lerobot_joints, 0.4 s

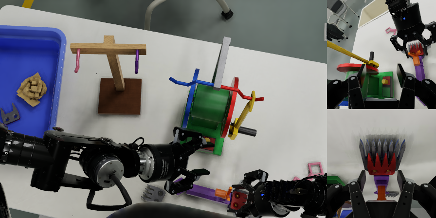R joints 57 -23 -29 69 -128 -3 15, 254 -108 33, 0 50 -87, -100 1 1, 61. L joints -54 29 4 -109 -20 20 -7, 297 -11 205, 39 -74 -54, -84 -6 -53, 60. Camera 78 32 1034, 35 9 -93, 25 -97 0
{"right_j1.pos": 56.7, "right_j2.pos": -22.7, "right_j3.pos": -28.7, "right_j4.pos": 69.4, "right_j5.pos": -128.5, "right_j6.pos": -2.7, "right_j7.pos": 14.5, "right_grip.pos": 70, "left_j1.pos": -53.6, "left_j2.pos": 28.7, "left_j3.pos": 3.8, "left_j4.pos": -108.7, "left_j5.pos": -19.9, "left_j6.pos": 20.3, "left_j7.pos": -6.6, "left_grip.pos": 69}

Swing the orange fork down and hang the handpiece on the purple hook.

{"right_j1.pos": 60.0, "right_j2.pos": -27.2, "right_j3.pos": -28.8, "right_j4.pos": 76.2, "right_j5.pos": -128.4, "right_j6.pos": -0.7, "right_j7.pos": 14.3, "right_grip.pos": 71, "left_j1.pos": -54.7, "left_j2.pos": 27.0, "left_j3.pos": 3.7, "left_j4.pos": -106.8, "left_j5.pos": -23.7, "left_j6.pos": 22.4, "left_j7.pos": -2.5, "left_grip.pos": 70}
